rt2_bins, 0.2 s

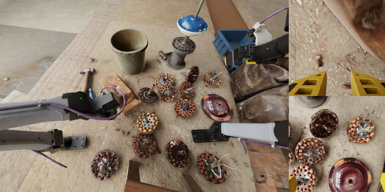R 277 -445 315, 46 -1 -89, 1 -100 1, 93. L 136 158 82, 22 -9 -97, -9 -99 7, 24. Camera -33 -5 617, 45 -5 -89, -5 -100 3

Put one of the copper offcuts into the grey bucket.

0 128 128 128 128 128 128 0 128 132 118 130 131 134 190
